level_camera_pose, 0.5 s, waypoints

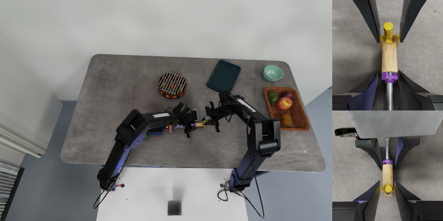R 228 915 443, -49 87 -3, -6 1 100, 23. L 179 966 444, 67 73 9, 7 6 -100, 32. Camera 979, 2 87 49, 100 -2 0
R557729361451587497494501600023 L545742361567573509507506400032

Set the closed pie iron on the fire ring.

R557728361450587498494500600024 L546739360571570507504505400033
